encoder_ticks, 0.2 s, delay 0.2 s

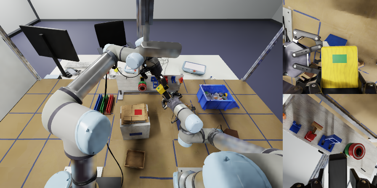R joints 89 -96 147 -211 -74 145, 488 -178 313, 91 24 -34, -39 79 -47, 46. L joints -114 -116 -60 -93 60 -134, 509 -154 377, -20 -45 -87, 91 24 -34, 53. Camera -70 -12 926, 68 1 -73, 0 -100 0
3056,956,3717,-351,1203,3693,46,746,732,1370,985,2732,527,53

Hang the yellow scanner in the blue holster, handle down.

3036,889,3744,-310,1222,3686,46,744,726,1382,977,2739,545,13
